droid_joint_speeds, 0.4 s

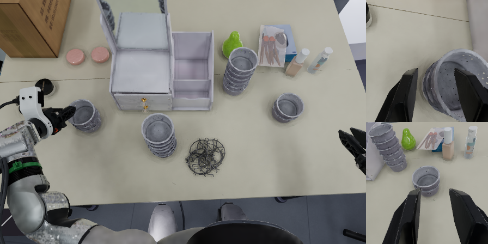R joints 10 -52 -49 -19 59 59 34, 267 -295 172, 87 32 -38, 27 -94 -19, 29. L joints -39 76 -17 49 -56 45 -43, 331 386 83, 73 -18 -66, 3 -96 29, 37. Camera 70 62 694, 37 2 -93, 5 -100 0

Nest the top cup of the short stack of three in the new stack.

[0.00, 0.00, 0.00, 0.00, 0.00, 0.00, 0.00, 0.62, -0.01, -0.10, -0.02, 0.06, 0.03, -0.08, 0.03, 0.53]
